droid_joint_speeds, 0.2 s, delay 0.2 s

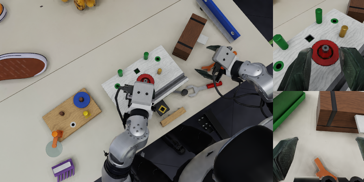R joints 11 -41 -23 -37 25 48 29, 263 -235 55, 80 26 -54, 41 -90 16, 82. L joints -44 30 -12 -35 -84 79 35, 295 0 127, 61 -62 -49, -72 -70 -1, 35. Camera 164 128 771, 20 -15 -97, -59 -81 1

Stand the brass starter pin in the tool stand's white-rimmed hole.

[0.00, 0.00, 0.00, 0.00, 0.00, 0.00, 0.00, 0.00, -0.17, -0.36, -0.35, 0.30, 0.35, -0.13, 0.00, 0.57]
